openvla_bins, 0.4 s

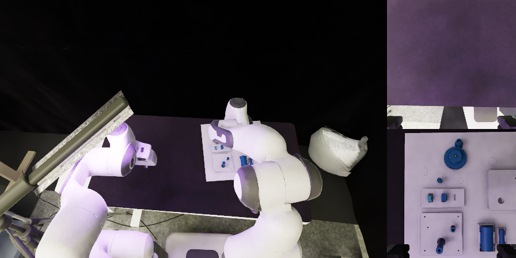R 190 42 1191, 2 54 84, 100 -6 1, 76. L -253 157 1003, 1 56 83, 100 5 -5, 78. Camera 1215, -3 -56 -83

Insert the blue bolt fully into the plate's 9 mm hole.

128 129 128 128 128 127 255 128 128 128 128 128 128 255
